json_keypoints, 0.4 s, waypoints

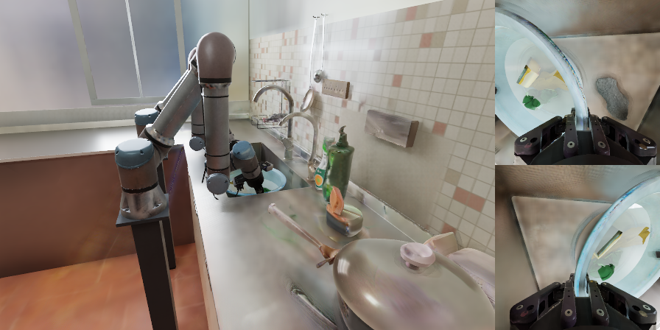R 480 -154 116, 38 31 -87, 2 94 35, 24. L 477 170 109, 38 -31 -87, -2 94 -34, 24. Camera 130 -1134 701, 25 89 -38, 96 -28 0
{"right": {"points": [433.9, -191.5, 220.2, 479.4, -174.6, 108.3, 480.1, -133.2, 123.5]}, "left": {"points": [432.1, 207.0, 213.8, 477.0, 191.0, 101.5, 477.7, 149.5, 116.3]}}

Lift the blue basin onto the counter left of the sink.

{"right": {"points": [435.1, -192.0, 223.6, 480.2, -164.3, 115.5, 480.5, -145.5, 122.3]}, "left": {"points": [434.6, 207.2, 219.0, 479.8, 179.1, 110.9, 480.0, 160.3, 117.7]}}
